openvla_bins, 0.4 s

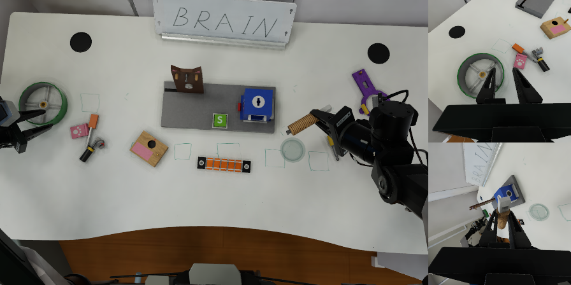R 222 -53 808, -55 -45 71, 39 61 69, 24. L -416 -55 915, 69 -34 64, 54 83 -15, 39. Camera 951, 0 -17 -99

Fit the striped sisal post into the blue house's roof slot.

117 122 125 157 136 97 0 128 128 128 128 128 128 101
